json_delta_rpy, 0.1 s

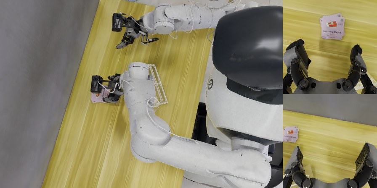R 506 -236 178, 78 15 -61, 17 -99 -3, 120. L 495 -4 111, 52 8 -85, 14 -99 -1, 92. Camera 294 298 1467, 4 -22 -97, -98 -19 0

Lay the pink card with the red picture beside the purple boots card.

{"left": {"position": {"x": -25.4, "y": -2.2, "z": 6.8}, "rotation": {"roll": -0.3, "pitch": 0.3, "yaw": 2.8}}}
